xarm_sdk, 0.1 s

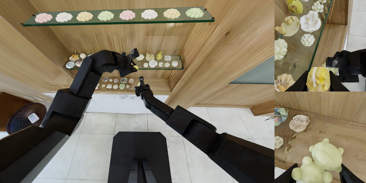R 587 5 120, 74 21 -64, 27 -96 -1, 58. L 564 42 358, 40 -65 -65, -92 -28 -29, 28. Base. Camera 218 25 716, 49 1 -87, 1 -100 0
right.set_servo_cartesian([587.1, 4.9, 119.6, -179.2, -50.3, 15.0])
right.set_gripper_position(497)
left.set_servo_cartesian([564.4, 41.7, 358.3, -156.0, -45.0, -90.4])
left.set_gripper_position(242)
base.move(0.0, 0.0, 0.0)

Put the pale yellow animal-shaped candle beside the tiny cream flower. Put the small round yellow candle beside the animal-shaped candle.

right.set_servo_cartesian([585.4, 34.7, 124.5, -178.2, -50.8, 22.3])
right.set_gripper_position(444)
left.set_servo_cartesian([556.4, 43.5, 358.5, -155.1, -46.3, -90.8])
left.set_gripper_position(189)
base.move(-0.1, 0.0, 0.0)
